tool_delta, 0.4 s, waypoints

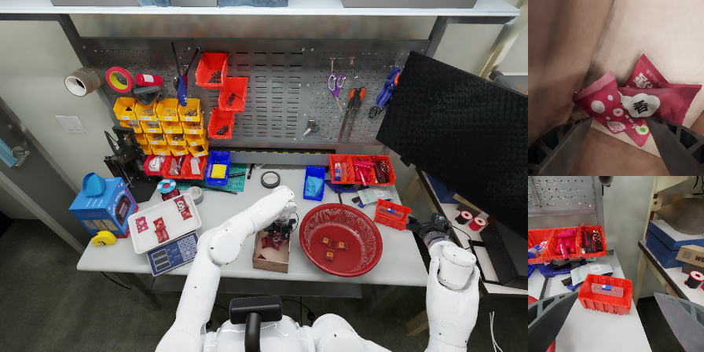R 589 860 558, 23 47 85, 97 0 -26, 77. L 48 1091 622, -2 100 9, -96 1 -29, 54. Camera 1120, -1 74 67, 100 2 0

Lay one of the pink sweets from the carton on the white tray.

R500500500500500500500 L501500509500500500501
